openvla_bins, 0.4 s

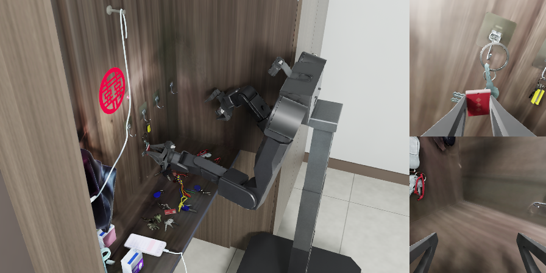R 37 -130 2113, -73 33 60, -56 -78 -26, 99. L -231 57 1851, -93 -32 16, 36 -77 53, 29. Camera 1355, 0 -83 -56

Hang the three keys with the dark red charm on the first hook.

128 128 128 128 128 128 253 119 125 130 128 129 127 0
